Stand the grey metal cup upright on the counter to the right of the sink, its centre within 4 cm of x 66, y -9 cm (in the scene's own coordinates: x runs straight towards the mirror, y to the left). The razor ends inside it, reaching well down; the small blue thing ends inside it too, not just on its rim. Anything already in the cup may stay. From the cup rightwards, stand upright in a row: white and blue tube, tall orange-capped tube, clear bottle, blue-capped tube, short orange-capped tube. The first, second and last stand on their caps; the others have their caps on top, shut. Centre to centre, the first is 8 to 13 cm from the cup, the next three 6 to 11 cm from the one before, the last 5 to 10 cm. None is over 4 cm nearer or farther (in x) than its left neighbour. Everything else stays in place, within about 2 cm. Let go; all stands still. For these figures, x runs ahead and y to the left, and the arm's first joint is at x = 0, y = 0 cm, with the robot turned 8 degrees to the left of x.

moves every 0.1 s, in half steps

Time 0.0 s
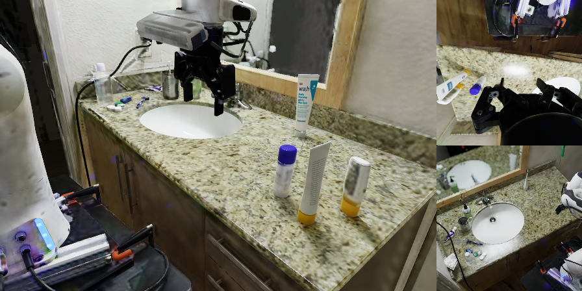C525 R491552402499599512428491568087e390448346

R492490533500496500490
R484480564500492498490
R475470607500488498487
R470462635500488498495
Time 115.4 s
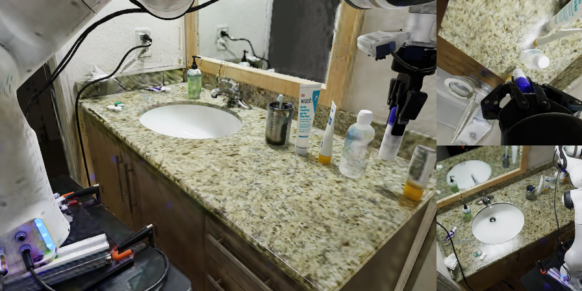C525 R593563399499600499525501597037e477491387

R516588502500524500490
R508574502500522500490
R502550500500518500490
R500532502500512498490
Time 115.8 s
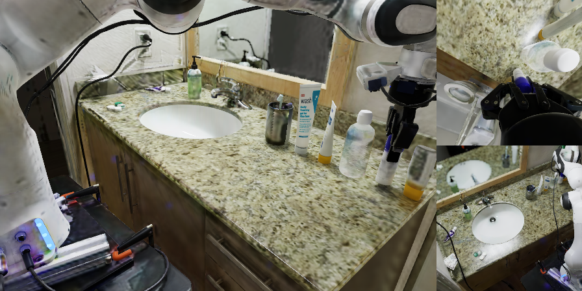C525 R595577399499600499531501595037e479496387

R497514503502510499490
R497504505502508500490
R493506504502508500490
R493510504502508500490
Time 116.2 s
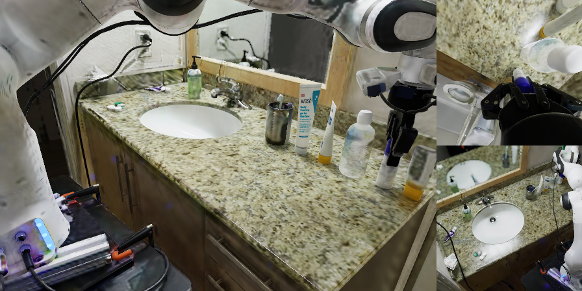C525 R596579399500600499532501595037e479497388

R493510504502508500490
R491510504500508502490
R489510501500508502490
R489510501500508502490
R489510501500508502490
R489510501500508502490
R489510501500508502490
R489510501500508502490
R489510501500508502490
R489510501500508502490
R489510501500508502490
R489510503500508502490
R489510503500508502490
R489510501500508502490
R489510501500508502490
R489510501500508502490
R489510501500508502490
R489510501500508502490
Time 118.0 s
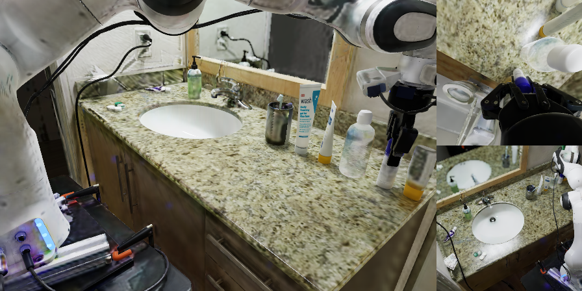C525 R596579399501600499532500595037e479497388

R489510501500508502519
R489510501500508502519
R489510503500508502519
R491506504500508502512
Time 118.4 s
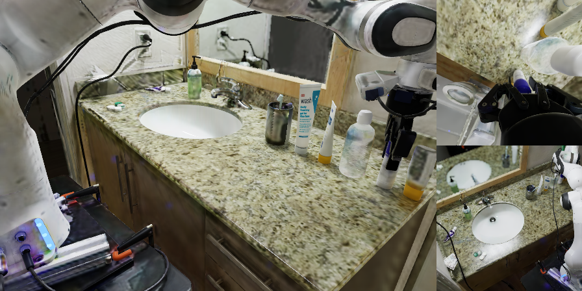C525 R595581399500600499533501594054e479497388

R495494503
R498488501
R500486502
R500486502
R500486502
R500486502
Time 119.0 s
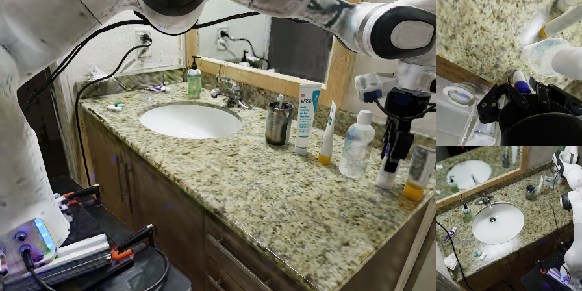C525 R595582399499600499534501594055e479497388

R500486502
R500486502
R498454500
R498424500
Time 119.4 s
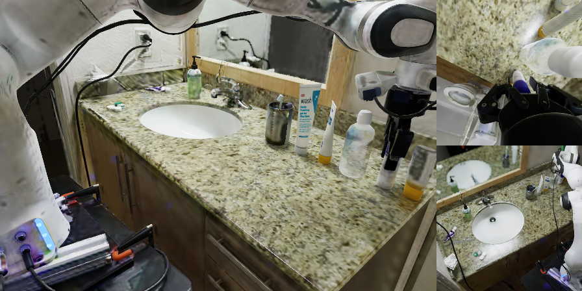C525 R595581399500600500536500593055e479496388

R497396497498494500500
R491382496498488500500
R480370497497472495512
R469366500496456491512
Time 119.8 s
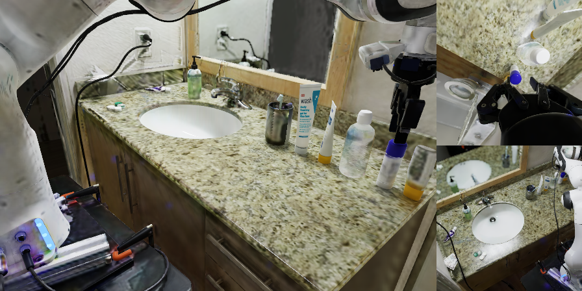C525 R596565401504600500532499595058e477491387

R448368510495444486519
R427372519495438486510
R416388524497440487517
R407404524497442487508
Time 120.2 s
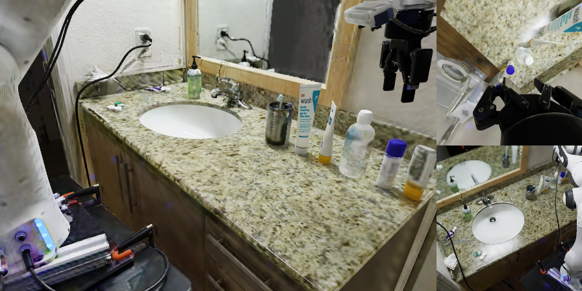C525 R592542405514599501503499600082e465474388

R411426519499448489509
R416442514498454491500
R428460507498462493500
R440470501498468493500
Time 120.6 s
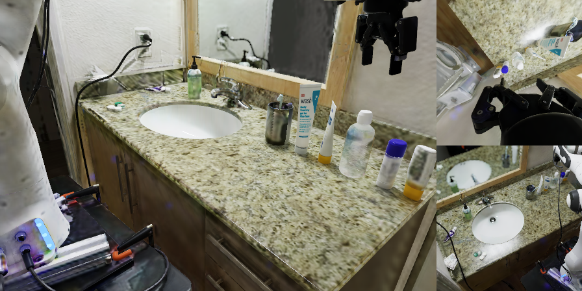C525 R582532409519598504483499599087e454462386

R458486496497478495500
R471496491497486497500
R485502488496490499500
R491504487496492499500
